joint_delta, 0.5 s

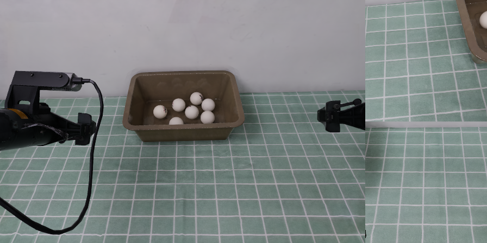R joints 1 75 -44 -2 17 2, 364 -296 197, 72 0 -69, 1 -100 1, 99. L joints -4 75 -43 -12 18 11, 355 258 191, 70 -8 -71, -11 -99 1, 99. Camera 10 22 557, 69 2 -72, 0 -100 -3

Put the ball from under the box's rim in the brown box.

R498496510496502504501 L500500500500500500501
